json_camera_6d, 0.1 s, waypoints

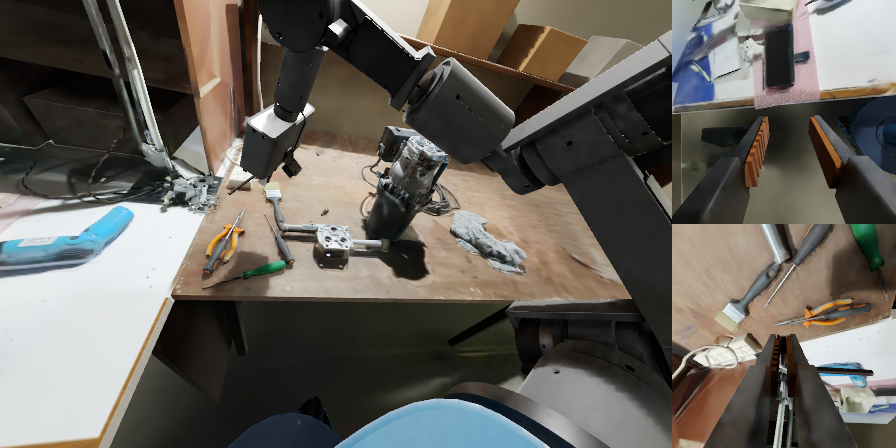R -144 -93 444, -45 50 74, -35 67 -66, 5. L -576 142 0, -42 27 87, 90 28 35, 30. Base. Head -33 48. Camera 431, 22 -70 -68
{"right": {"position": [-0.144, -0.093, 0.444], "rotation": [0.823, 0.553, 0.125, -0.348, 0.667, -0.659], "gripper": 0.005}, "left": {"position": [-0.576, 0.142, 0.000], "rotation": [0.147, -0.921, 0.360, 0.896, 0.278, 0.346], "gripper": 0.030}, "base": [0.000, 0.000, 0.000], "head": [-0.579, 0.832]}

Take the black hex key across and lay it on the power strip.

{"right": {"position": [-0.152, -0.088, 0.428], "rotation": [0.785, 0.613, 0.091, -0.403, 0.617, -0.676], "gripper": 0.000}, "left": {"position": [-0.576, 0.141, 0.000], "rotation": [0.147, -0.921, 0.361, 0.897, 0.279, 0.344], "gripper": 0.030}, "base": [0.000, 0.000, 0.001], "head": [-0.574, 0.831]}
